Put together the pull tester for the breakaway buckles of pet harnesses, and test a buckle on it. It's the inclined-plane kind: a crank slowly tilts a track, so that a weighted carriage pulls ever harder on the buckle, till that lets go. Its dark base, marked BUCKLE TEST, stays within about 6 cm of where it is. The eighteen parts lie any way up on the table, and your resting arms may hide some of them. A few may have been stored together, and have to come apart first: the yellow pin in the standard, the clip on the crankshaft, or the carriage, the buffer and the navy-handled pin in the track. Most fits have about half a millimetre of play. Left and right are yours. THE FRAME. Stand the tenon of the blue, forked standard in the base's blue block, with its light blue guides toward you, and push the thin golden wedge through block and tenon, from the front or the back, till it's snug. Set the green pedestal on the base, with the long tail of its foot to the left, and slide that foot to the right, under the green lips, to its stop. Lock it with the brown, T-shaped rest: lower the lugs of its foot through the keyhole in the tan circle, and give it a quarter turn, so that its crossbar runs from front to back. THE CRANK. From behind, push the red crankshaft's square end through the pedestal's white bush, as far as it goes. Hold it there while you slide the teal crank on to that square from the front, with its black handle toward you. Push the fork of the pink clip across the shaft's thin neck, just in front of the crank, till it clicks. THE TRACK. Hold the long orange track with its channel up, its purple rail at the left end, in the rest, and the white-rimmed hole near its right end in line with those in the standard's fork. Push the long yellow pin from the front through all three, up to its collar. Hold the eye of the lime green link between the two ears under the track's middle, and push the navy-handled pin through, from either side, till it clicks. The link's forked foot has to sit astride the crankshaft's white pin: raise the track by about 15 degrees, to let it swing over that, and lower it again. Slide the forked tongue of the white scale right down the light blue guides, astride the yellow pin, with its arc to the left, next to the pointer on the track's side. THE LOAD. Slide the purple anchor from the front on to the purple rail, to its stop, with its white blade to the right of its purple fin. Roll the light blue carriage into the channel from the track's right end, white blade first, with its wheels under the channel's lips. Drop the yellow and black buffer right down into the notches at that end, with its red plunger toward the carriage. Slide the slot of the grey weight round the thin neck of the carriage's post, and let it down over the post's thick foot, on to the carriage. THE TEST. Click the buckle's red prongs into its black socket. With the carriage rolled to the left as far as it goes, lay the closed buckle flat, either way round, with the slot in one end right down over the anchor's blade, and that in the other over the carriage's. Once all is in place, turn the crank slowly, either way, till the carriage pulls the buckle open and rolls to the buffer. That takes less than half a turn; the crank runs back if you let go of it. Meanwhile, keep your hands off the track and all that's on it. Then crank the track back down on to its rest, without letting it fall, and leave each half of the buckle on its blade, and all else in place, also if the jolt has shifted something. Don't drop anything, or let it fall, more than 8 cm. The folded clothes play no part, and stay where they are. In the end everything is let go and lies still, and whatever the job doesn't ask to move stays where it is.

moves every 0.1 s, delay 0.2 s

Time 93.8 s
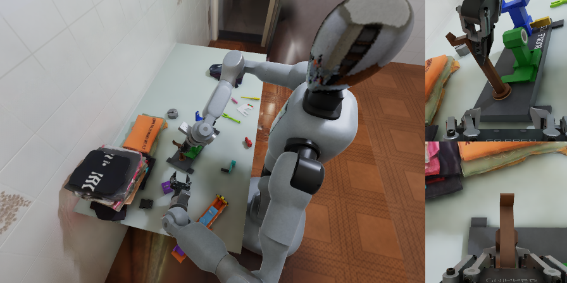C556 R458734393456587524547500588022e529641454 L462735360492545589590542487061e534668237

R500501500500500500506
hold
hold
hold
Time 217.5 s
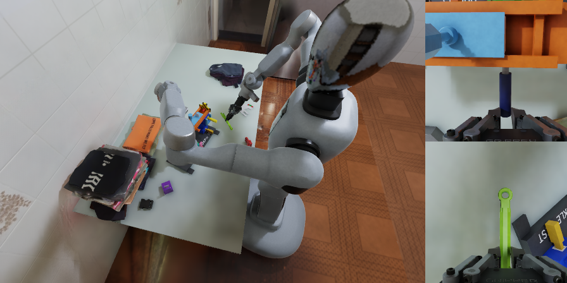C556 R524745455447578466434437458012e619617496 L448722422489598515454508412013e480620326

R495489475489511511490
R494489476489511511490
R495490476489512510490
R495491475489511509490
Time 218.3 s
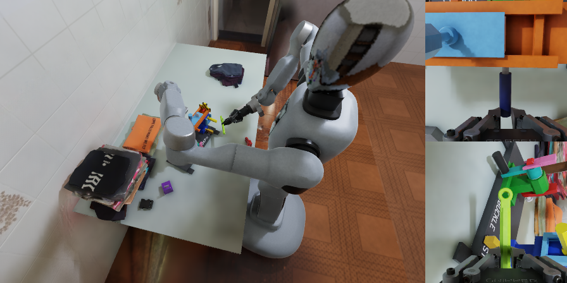C556 R516734439415545473453412502012e619628497 L448722422489598515454508412013e480620326

R488493474489511508490
R486495475489512507490
R485496476489512507490
R482496478489513508490e476548489
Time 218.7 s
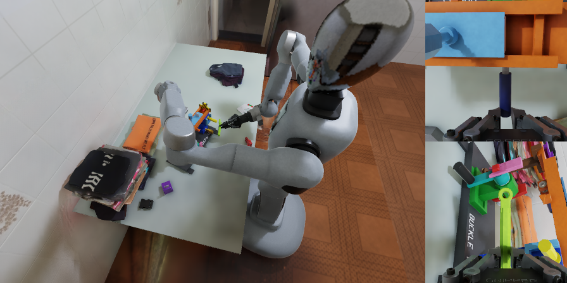C556 R511731431406530484467409523012e604639498 L448722422489598515454508412013e480620326

R480498481490513508490e481551485
R479501484490514507490
R478502487490514507490
R478503489490513507490
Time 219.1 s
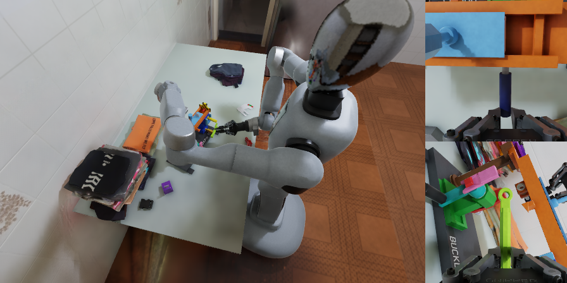C556 R503729424402518500483411542012e594657493 L448722422489598515454508412013e480620326

R480504494492512506490e501543477
R484504497494509504490e510536481
R489506501497506502490
R491506502498504502490 Le499505498
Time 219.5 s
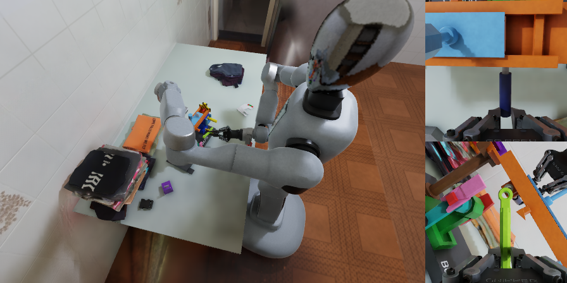C556 R495729420402510515500416554012e590674485 L448722422489598515454508412013e480620326

R492506503499503501490e509513492 Le499505498
R493506502499502501490e513513493
R495505504
R495505503499502501490
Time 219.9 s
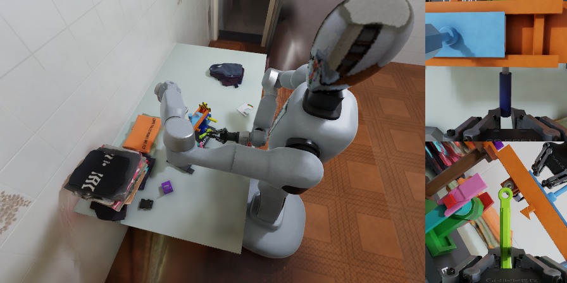C556 R491731420402508520505418556012e592681481 L448722422489598515453508412013e480621326

R494504502499502501490e508511492
R496504501e511511493
R499503503
R500501502
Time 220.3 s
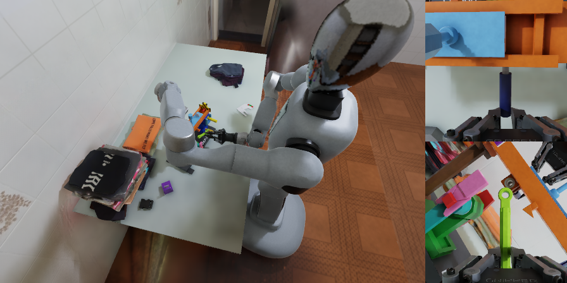C556 R489732421403507522507418557012e594684479 L448722422489598515453508412013e480621326

hold
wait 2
R497501502499502500490
R494502503498503501490
R495501501
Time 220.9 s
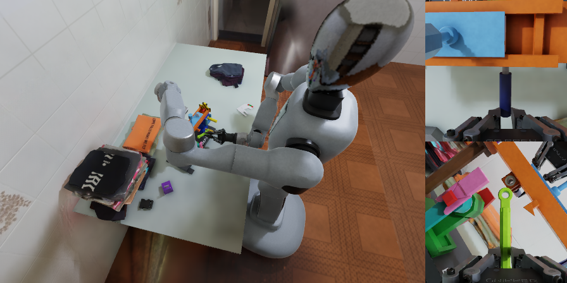C556 R488733422403508523507419558012e596685478 L448722422489598515454508412013e480622326

R496501501499502501490e509510492
R495501502499503501490e511512490
R496503502498503500490
R495502501498502500490
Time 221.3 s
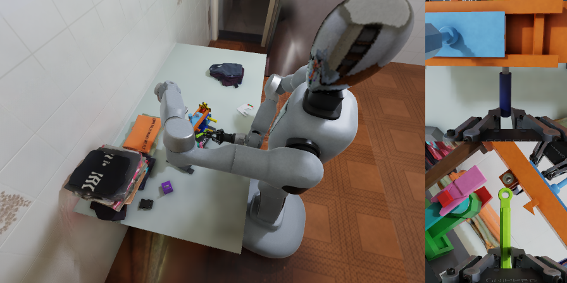C556 R486733422404506526510420559012e597688476 L448722422489598515453508412013e480622326

R494502502498503501490
R495501501e506509492
R495501501499502500490e508509491
R495502503498503500490
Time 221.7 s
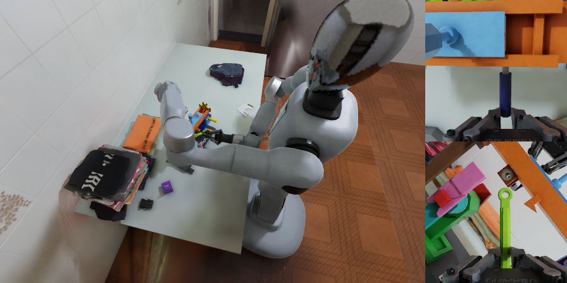C556 R484734423405506529513421560012e598690473 L448722422489598515453508412013e480622326

R496501501
R496501501499502501490
R494501502
R495500501e506507492
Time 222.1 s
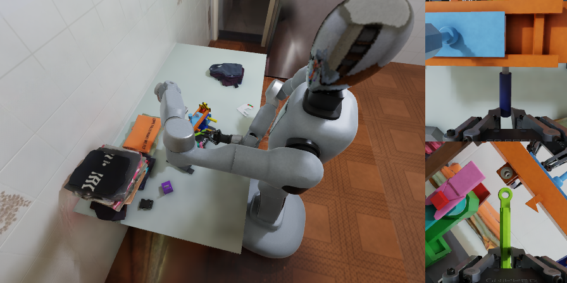C556 R483734424405506532515422560012e600693471 L448722422489598515453508412013e480622326

R495500502499501501490e507508492
R495502503499502501490
R495501501
R494500501500501501490
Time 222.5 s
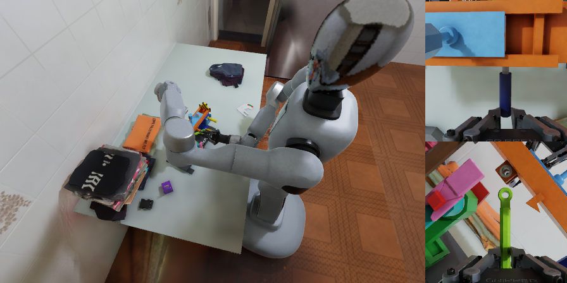C556 R481735425406506533517422561012e601695469 L448722422489598515453508412013e480622326

R493499502
R494499502499501501490e503506493
R494499502499501502490e505507492
R495501502499502501490
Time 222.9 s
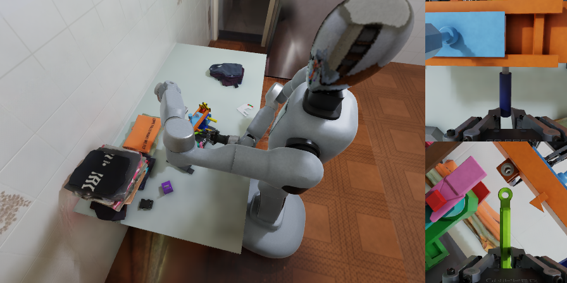C556 R479735426406505534518422560012e600696467 L448722422489598515453508412013e480622326

R496501502
R495498499504500503490
R494497498508500505490
R495499498506500504490
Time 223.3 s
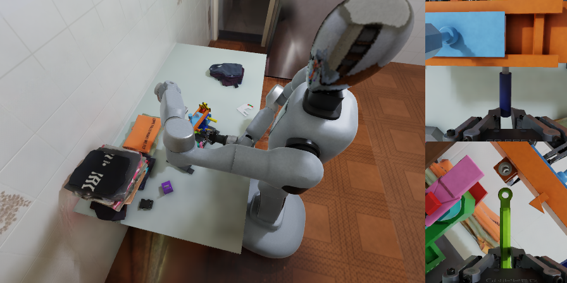C556 R477734426407503536521422560012e601698465 L448722422489598515453508412013e480622326

R495498497505500503490e502507491
R495495496507499504490e503508490
R498499498504500502490
R498499500
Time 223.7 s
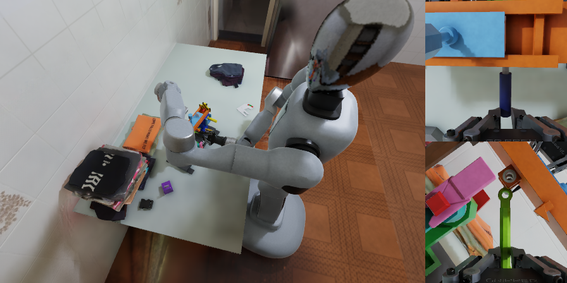C556 R475733425407493535525418552012e599700462 L448722422489598515453508412013e480622326

R498495498501500500490
R498494498
R497492497502500501490e505503496
R497489496e505504495
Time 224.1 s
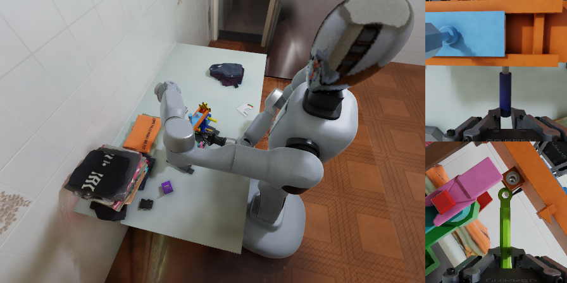C556 R475733425407492535526417549013e600701461 L448722422489598515453508412013e480622326

R499495498
R498494498501500500490
R498492497
R498492497501499501490
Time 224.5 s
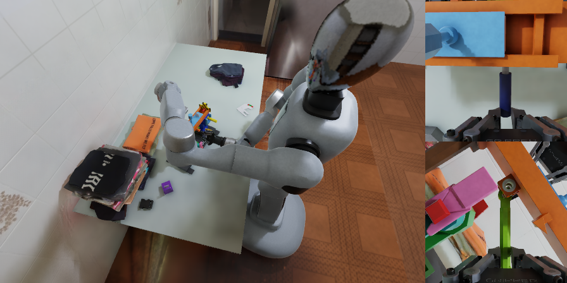C556 R474730424407491535526416547013e601702460 L448722422489598515453508412013e480622326

R498495498
Re504502497
Re504503496
hold
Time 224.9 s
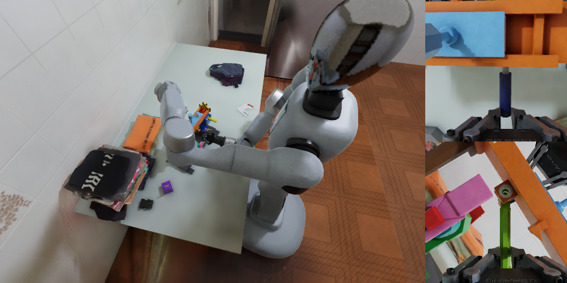C556 R473728424407489534526415546013e601702460 L448722422489598515453508412013e480622326

hold
hold
hold
hold
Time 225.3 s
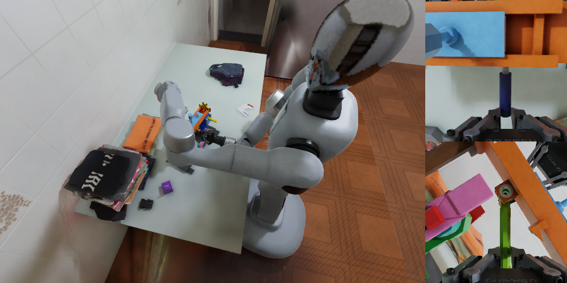C556 R473728424407490534526415546013e602702459 L448722422489598515453508412013e480622325

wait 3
R500500499 L501500499
R500499499 L502500499
L503499498
L503499498
L504500498
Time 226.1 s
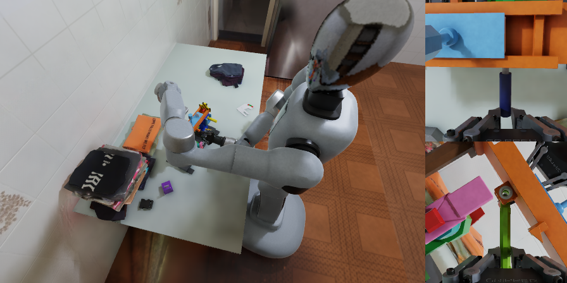C556 R473728423407489534526415546013e602702459 L448722422489598515454508412013e480622325

L503500499
Re505503496 L503499498
Re505503495 L504499498
L504500498
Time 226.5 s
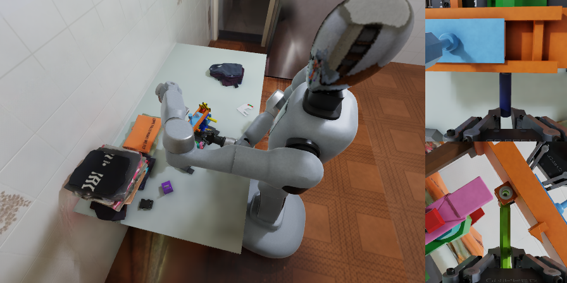C556 R473728423407489534526415546013e602702459 L449722421489598515454508412013e480621324

L504500498
L504500498
L504500498
L504500498
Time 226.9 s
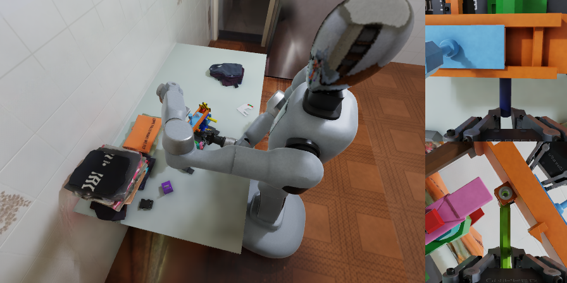C556 R473728423407490534526415546013e603703458 L451722421489598515454508412013e479621323

L505500498
L505500498
L505500498
L505500498
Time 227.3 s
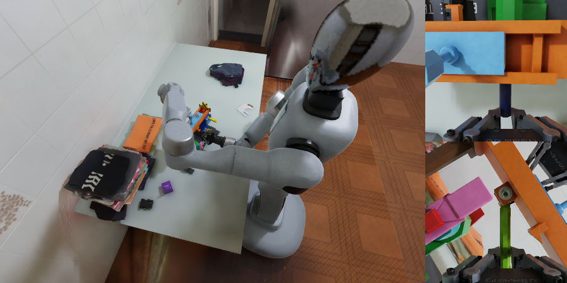C556 R473728423407490534526415546013e603703458 L452722420488598515454508412013e479621322

Re504503496 L505500498
Re504503496 L505500498
L505500499
L504501499
